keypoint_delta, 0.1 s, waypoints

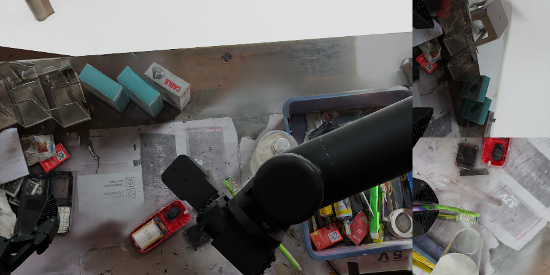R 74 824 37, 16 98 15, 67 -22 71, 9. L -290 765 80, 17 56 81, 98 -3 -19, 105. Camera 916, 0 98 20, 100 0 0

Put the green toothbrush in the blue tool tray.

R543459482491500496484507479
